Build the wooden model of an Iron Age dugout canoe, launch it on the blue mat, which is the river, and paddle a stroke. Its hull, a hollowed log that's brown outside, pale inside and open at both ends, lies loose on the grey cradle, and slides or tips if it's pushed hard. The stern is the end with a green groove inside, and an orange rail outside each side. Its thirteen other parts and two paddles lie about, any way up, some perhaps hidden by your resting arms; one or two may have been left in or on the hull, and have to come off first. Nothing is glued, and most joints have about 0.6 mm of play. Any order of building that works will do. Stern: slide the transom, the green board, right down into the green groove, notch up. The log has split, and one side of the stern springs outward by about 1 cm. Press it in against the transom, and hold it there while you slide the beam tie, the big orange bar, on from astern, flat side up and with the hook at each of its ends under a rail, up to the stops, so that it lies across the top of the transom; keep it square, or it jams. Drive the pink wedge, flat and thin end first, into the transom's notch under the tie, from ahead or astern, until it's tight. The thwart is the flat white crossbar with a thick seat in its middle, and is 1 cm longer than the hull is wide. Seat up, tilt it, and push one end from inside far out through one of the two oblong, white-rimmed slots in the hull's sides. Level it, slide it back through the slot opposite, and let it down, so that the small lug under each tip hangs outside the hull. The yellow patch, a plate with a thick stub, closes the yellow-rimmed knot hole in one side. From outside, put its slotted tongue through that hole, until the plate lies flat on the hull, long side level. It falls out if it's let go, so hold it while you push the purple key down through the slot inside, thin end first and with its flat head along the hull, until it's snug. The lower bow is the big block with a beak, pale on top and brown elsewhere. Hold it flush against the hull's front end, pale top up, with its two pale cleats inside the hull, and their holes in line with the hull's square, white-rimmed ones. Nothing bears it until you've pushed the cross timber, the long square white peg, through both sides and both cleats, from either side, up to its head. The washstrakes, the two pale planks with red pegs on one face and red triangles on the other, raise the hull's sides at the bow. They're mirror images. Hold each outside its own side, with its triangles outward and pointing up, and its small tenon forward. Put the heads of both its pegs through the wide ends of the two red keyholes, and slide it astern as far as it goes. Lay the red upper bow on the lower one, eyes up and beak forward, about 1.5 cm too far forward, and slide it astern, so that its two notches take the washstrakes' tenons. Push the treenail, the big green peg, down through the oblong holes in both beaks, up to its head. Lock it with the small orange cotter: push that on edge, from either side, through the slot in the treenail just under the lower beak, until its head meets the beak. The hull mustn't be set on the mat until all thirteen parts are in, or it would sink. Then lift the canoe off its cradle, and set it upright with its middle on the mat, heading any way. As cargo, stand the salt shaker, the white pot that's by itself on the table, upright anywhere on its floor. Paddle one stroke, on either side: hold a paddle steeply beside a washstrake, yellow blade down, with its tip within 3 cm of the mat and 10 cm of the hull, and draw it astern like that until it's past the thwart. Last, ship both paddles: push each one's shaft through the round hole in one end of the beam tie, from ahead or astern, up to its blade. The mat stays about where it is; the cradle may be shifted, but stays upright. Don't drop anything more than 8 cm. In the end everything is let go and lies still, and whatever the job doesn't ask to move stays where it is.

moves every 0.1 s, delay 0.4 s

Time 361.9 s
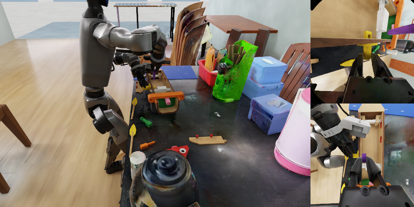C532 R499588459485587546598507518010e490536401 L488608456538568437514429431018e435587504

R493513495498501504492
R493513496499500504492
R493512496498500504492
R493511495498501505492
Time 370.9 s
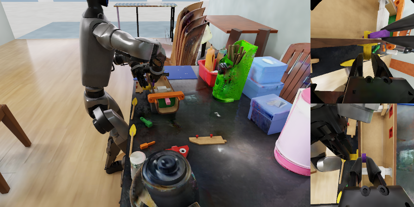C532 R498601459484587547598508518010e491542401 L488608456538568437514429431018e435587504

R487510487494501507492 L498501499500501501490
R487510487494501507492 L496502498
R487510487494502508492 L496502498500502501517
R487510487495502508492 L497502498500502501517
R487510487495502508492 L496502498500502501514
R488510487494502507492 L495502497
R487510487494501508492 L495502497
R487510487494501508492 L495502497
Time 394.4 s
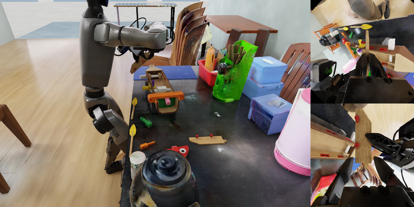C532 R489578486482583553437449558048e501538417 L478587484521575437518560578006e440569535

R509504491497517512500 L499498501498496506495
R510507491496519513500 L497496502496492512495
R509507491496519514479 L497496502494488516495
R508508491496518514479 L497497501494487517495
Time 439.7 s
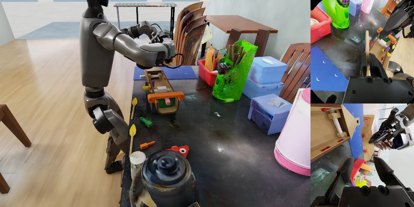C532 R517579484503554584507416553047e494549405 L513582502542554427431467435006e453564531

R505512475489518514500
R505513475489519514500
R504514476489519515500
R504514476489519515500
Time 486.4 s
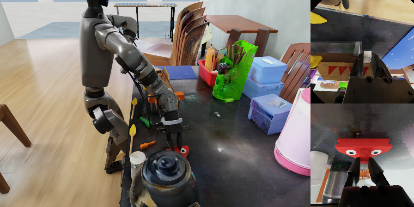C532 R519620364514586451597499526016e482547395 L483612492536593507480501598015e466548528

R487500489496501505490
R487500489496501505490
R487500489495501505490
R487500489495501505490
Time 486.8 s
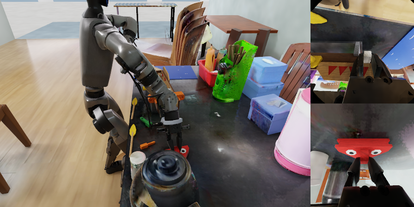C532 R519620364514586451597499526016e482547395 L483612492536593507480501598015e466548528

R487500489496501505490
R487500489496501506490
R487500489496501506490
R487500489496501505490
R487500490496501505490
R487500490496501505490
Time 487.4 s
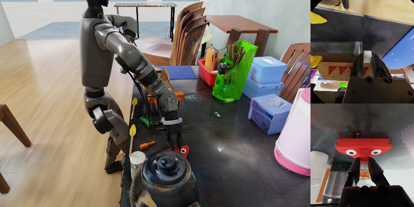C532 R519620364514586451597499526016e482547395 L483612492536593506480501598016e466548528

R487500489496501505490
R487500489496501506490
R487488490496501506490
R488475490495501505490
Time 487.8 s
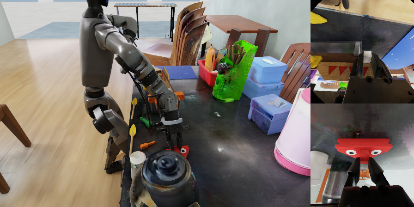C532 R519620364514586451597499526016e482547395 L483612492536593506480501598016e466548528

R499474501497496503490
R511480510498491500490
R516487514499489499490
R519485514498487499490
R520484514498486498490
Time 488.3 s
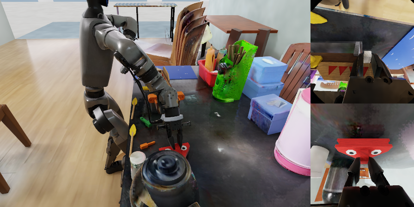C532 R520615364514586450596500527016e482543394 L483612492536593506480501598016e466548528

R519484513498487498490
R517485515497486498490
R518484518497486497490
R516484516497487498490
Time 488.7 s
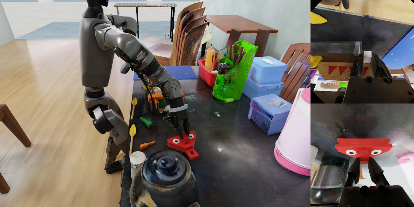C532 R528610373525586457591493540016e482539395 L483612492536593506480501598016e466548528

R515484518497486498490
R514484521497485497490
R511485519497487497490
R510486522497486497490
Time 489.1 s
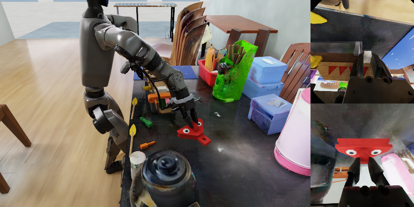C532 R536605382538585464582486555016e482537395 L483612492536593506480501598016e466548528

R510485524497485497490
R509487521497487497490
R508487523497487497490
R507487526498485497490
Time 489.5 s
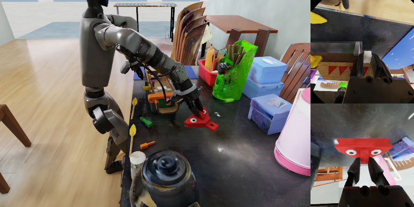C532 R543600392549583474571480568016e483535395 L483612492536593506480501598016e466548528

R505488524498486498490
R503489525497486497490
R502489529497485497490
R502490526497487497490
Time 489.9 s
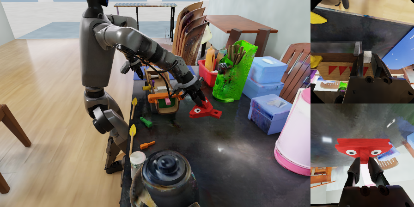C532 R547595403557581484557475579016e483534396 L483612492536593506480501598016e466548528

R500491528498486497490
R498494531498485497490
R497495529499486498490
R496496531499486498490
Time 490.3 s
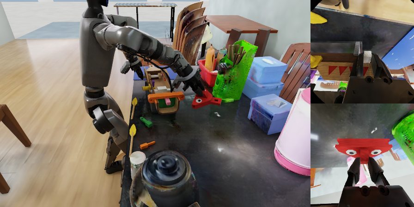C532 R548591414562578497540472587016e483534396 L483612492536593506480501598016e466548528

R494496532499485498490
R494497531499486498490
R492498531499486498490
R491499533499485498490
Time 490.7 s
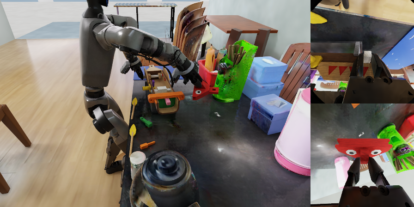C532 R548588426565576509523468592016e484534396 L483612492536593506480501598016e466548528

R490500531499486498490
R489501532500486498490
R488501534500485498490
R488501533500486499490
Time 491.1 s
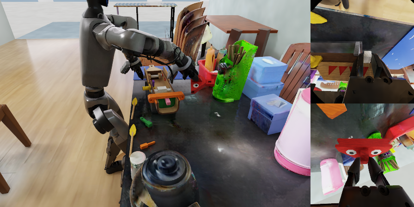C532 R546586438564573523506465594016e485536397 L483612492536593506480501598016e466548528

R487502533499486499490
R486503533499485499490
R486504532499486499490
R486505531499486499490
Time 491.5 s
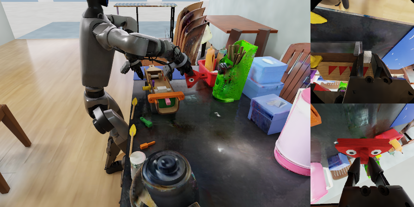C532 R542585451559571537488462592016e487539399 L483612492536593506480501598016e466548528

R485507533499485498490
R486508530498486498490
R487508531498486498490
R487508532497485498490
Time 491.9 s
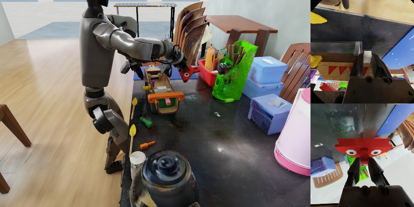C532 R537585464552569550472459587016e491543401 L483612492536593506480501598016e466548528

R488508530497486497490
R489509529496485496490
R489508532495484495490
R491507526495487495490
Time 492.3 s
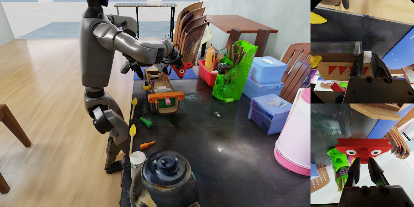C532 R532586477543568560456458579016e495547406 L483612492536593506480501598016e466548528

R492508526494486494490
R492508529494484492490
R489507534493480490490
R490508530491481489490
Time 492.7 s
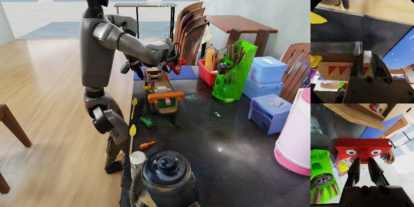C532 R527587489533567567440460569016e499551414 L483612492536593506480501598016e466548528

R489508526490481489490
R488508524491481490490
R487508519490481490490
R486508517490480490490
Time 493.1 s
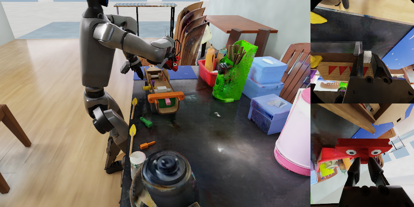C532 R523587499524567571426466558016e502551422 L483612492536593506480501598016e466548528

R484508514489480490490
R483509512489480491490
R481509507488481492490
R480509504488481492490
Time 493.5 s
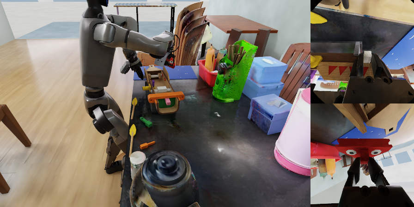C532 R517589510512571570409479537016e504549434 L483612492536593506480501598016e466548528

R480510500488482493490
R482510498489484494490
R486509497491487495490
R490507496492490495490
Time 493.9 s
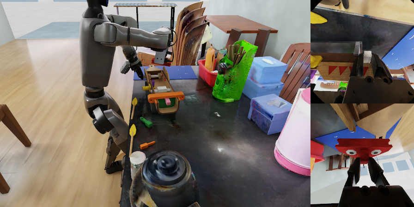C532 R509590514500577563402488514016e504545442 L483612492536593506480501598016e466548528

R493506496494492496490
R495505497495494496490
R496505497495495496490
R496504498495494496490e498489508
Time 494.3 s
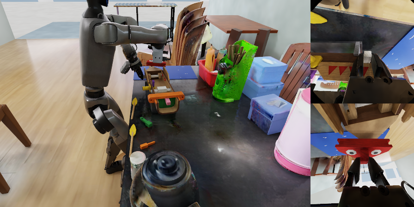C532 R501592514491584554400491496016e504542447 L483612492536593506480501598016e466548528

R496504498496494495490e498489507
R498505498497496496490
R498505499498498498490
R500502500499499497490
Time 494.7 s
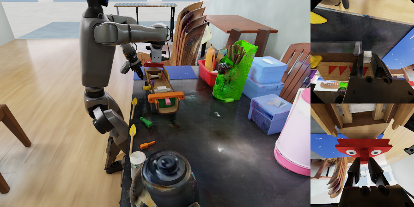C532 R498593512487587548401491488016e503541449 L483612492536593506480501598016e466548528

R502501501499499497490
R503501501499500496490
R504501501500500497490
R504501501500500496490
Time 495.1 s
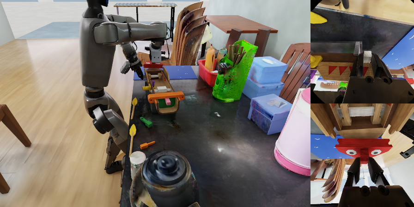C532 R497594512486588545402492484016e503539450 L483612492536593506480501598016e466548528

R504501501500500497490
R504501500500500496490
R504501500500500496490
R505501501500500496490
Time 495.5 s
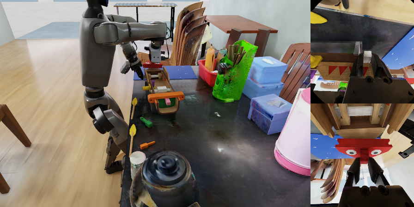C532 R496594512485588545402492484016e503538450 L483612492536593506480501598016e466548528

R505502501499501496490
R505501501499501497490
R505501501500501496490
R505501501500500497490
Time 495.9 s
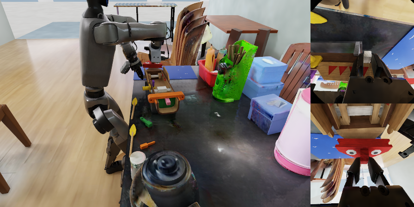C532 R496594512485588545402492483016e503538450 L483612492536593506480501598016e466548528

R504501501500500497490
R504501501500500497490
R505501501500501496490
R505501501500501496490
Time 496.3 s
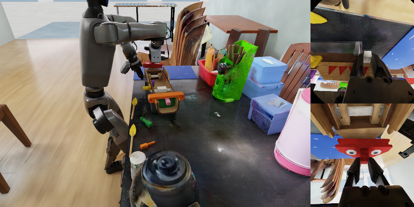C532 R496594512485588545402492484016e503538450 L483612492536593506480501598016e466548528

R505501501500500496490
R504501500500500496490
R504501500500500496490
R505501501500500496490
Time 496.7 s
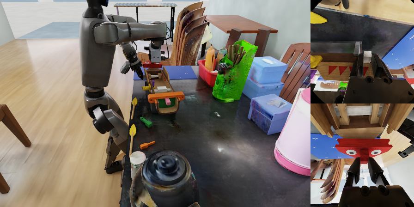C532 R496594512485588545402491484016e503538450 L483612492536593506480501598016e466548528

R505501501500501497490
R505501501500501497490
R505501501500501496490
R505501501500500496490
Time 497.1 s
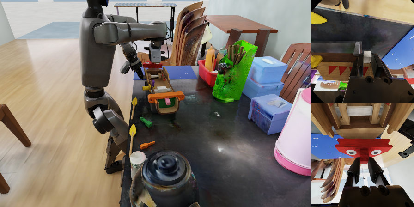C532 R496594512485588545402492483016e503538450 L483612492536593506480501598016e466548528

R504501501500500497490
R504501501500500497490
R505502501500501496490
R505502501500501496490
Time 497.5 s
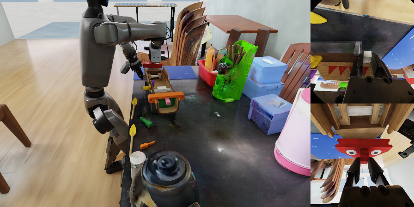C532 R496594512485588545402492483016e503538450 L483612492536593506480501598016e466548528

R505501501500501496490
R504501501499500497490
R504501501
R505504499501500493490
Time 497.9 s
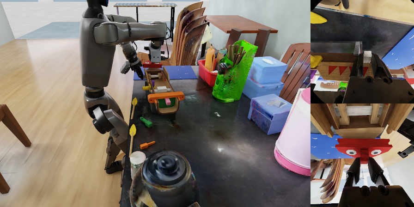C532 R496594512485588545402492483016e503538450 L483612492536593506480501598016e466548528

R507507498503499489490
R506507498504499488490
R505505500502499491490
R506502501501500494490
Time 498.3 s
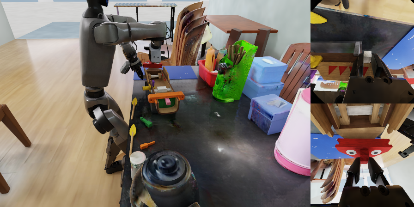C532 R496594512485588545402492484016e503539450 L483612492536593506480501598016e466548528

R506502501500500495490
R505502501500500496490
R505502501500500496490
R505501501500500496490
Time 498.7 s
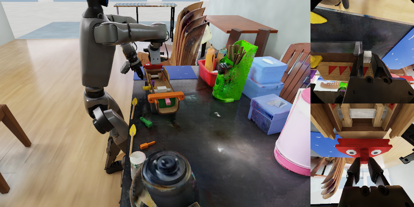C532 R496596511490588547402499483016e503539448 L483612492536593506480501598016e466548528

R504501501500500496490
R504502501500500496490
R505502501500500496490
R505501501500500496490
R504501501500500496490
R504502501500500496490
R505502501500500496490
R505502501500500496490
R505501501500500496490
R504502501500500496490
R504502501500500496490
R504501501500500496490
R504501501500500496490
R504501501500500496490
R504502501500500496490
R505501501500500496490
R505501501500500496490
R505501501500500496490
R505502501500500496490
R504503501501500495490
R503504501502499495490
R503504501502499496490
R504504500501500497490
R506503500
R507502500e499493503
